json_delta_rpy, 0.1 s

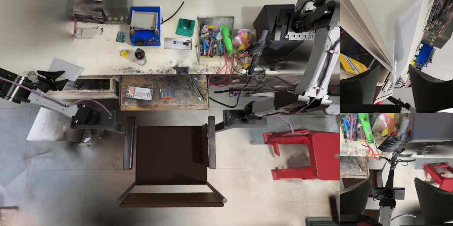R 269 -438 405, 48 2 -88, 2 -100 -2, 87. L 238 588 89, 83 -32 -47, 45 -13 88, 58. Camera -146 4 1058, 18 0 -98, -1 -100 0

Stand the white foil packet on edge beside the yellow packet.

{}
